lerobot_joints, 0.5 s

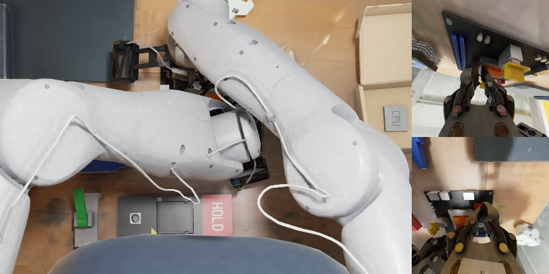R joints -4 -104 -47 -31 0 -41 35, 476 66 40, -1 21 -98, 100 6 0, 0. L joints -8 -101 50 -78 65 -29 -29, 410 -29 32, 38 -5 -92, -31 93 -18, 0. Camera 197 -6 1036, 16 1 -99, 6 -100 0
{"right_j1.pos": -3.9, "right_j2.pos": -104.5, "right_j3.pos": -46.6, "right_j4.pos": -31.2, "right_j5.pos": -0.4, "right_j6.pos": -41.2, "right_j7.pos": 35.1, "right_grip.pos": 0, "left_j1.pos": -7.7, "left_j2.pos": -100.5, "left_j3.pos": 49.9, "left_j4.pos": -78.2, "left_j5.pos": 65.2, "left_j6.pos": -28.8, "left_j7.pos": -28.9, "left_grip.pos": 0}

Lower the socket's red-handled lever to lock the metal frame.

{"right_j1.pos": -0.1, "right_j2.pos": -102.4, "right_j3.pos": -45.7, "right_j4.pos": -37.1, "right_j5.pos": 0.9, "right_j6.pos": -39.6, "right_j7.pos": 36.5, "right_grip.pos": 0, "left_j1.pos": -10.7, "left_j2.pos": -99.2, "left_j3.pos": 48.4, "left_j4.pos": -82.1, "left_j5.pos": 63.7, "left_j6.pos": -29.5, "left_j7.pos": -30.4, "left_grip.pos": 0}
